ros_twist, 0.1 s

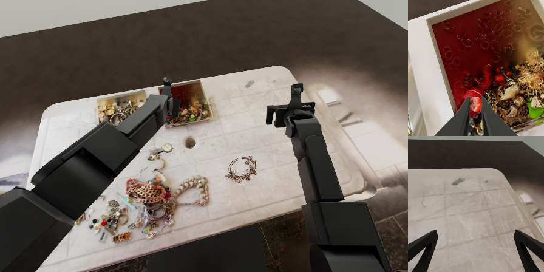R 616 -271 150, 86 -9 -50, -2 -99 15, 99. L 688 146 57, 56 -5 -83, -12 -99 -2, 14. Base. Camera 217 27 650, 50 -2 -87, -2 -100 1

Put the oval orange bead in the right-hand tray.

right_twist: {linear: {x: 0.000, y: 0.000, z: 0.000}, angular: {x: 0.00, y: 0.00, z: 0.00}}
right_gripper: {position: 0.099}
left_twist: {linear: {x: 0.022, y: -0.006, z: -0.028}, angular: {x: 0.04, y: -0.05, z: -0.07}}
left_gripper: {position: 0.009}
cmd_vel: {linear: {x: 0.000, y: 0.000}, angular: {z: 0.00}}
